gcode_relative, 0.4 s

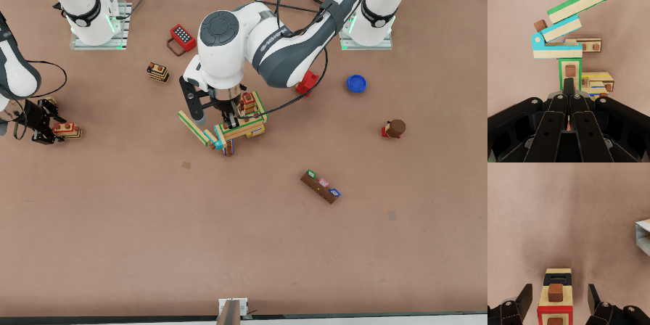R 425 -576 34, -2 26 -96, -100 -4 1, 66. L 488 -11 242, 0 1 -100, -94 -33 0, 1. Camera 885 16 1050, -32 2 -95, 1 100 2

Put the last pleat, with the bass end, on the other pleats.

T1 G91 G1 X0.1 Y0.9 Z-4.2 A0.0 B0.0 C0.0 S65.1
T2 G91 G1 X0.0 Y0.0 Z0.0 A0.0 B0.0 C0.0 S0.3
